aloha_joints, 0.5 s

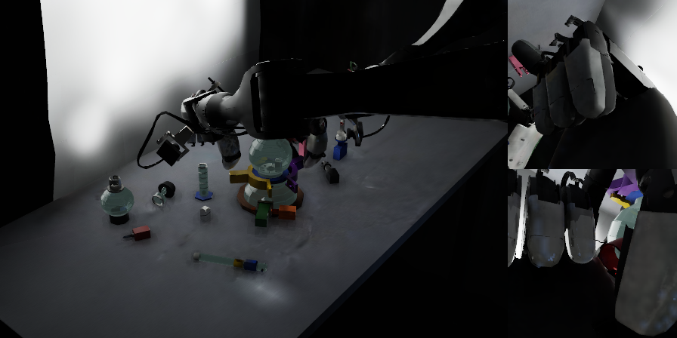R joints -28 -88 60 -85 -63 36, 441 -17 63, 3 49 -87, -100 8 1, 16, tips 43 94 67, 45 52 72, 27 74 5, 40 74 -9, 51 73 -27. L joints 27 -73 92 72 -20 -13, 523 118 98, -37 -60 -71, 81 -58 6, 32, tips 35 -102 70, 35 -44 71, 12 -75 5, 24 -76 -10, 38 -77 -26. Camera -248 942 737, 56 -66 -51, -76 -65 0
[0.479, -1.271, 1.601, 1.265, -0.357, -0.230, 0.33, 0.035, -0.102, 0.070, 0.035, -0.044, 0.071, 0.012, -0.075, 0.005, 0.024, -0.076, -0.010, 0.038, -0.077, -0.026, -0.497, -1.532, 1.042, -1.480, -1.092, 0.621, 0.16, 0.043, 0.094, 0.067, 0.045, 0.052, 0.072, 0.027, 0.074, 0.005, 0.040, 0.074, -0.009, 0.051, 0.073, -0.027]

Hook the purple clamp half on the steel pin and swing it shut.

[0.516, -1.298, 1.660, 1.319, -0.419, -0.277, 0.40, 0.035, -0.101, 0.070, 0.035, -0.044, 0.071, 0.012, -0.075, 0.005, 0.024, -0.076, -0.010, 0.038, -0.077, -0.026, -0.497, -1.532, 1.042, -1.480, -1.092, 0.621, 0.00, 0.044, 0.094, 0.067, 0.045, 0.052, 0.072, 0.027, 0.074, 0.005, 0.040, 0.074, -0.009, 0.051, 0.073, -0.027]
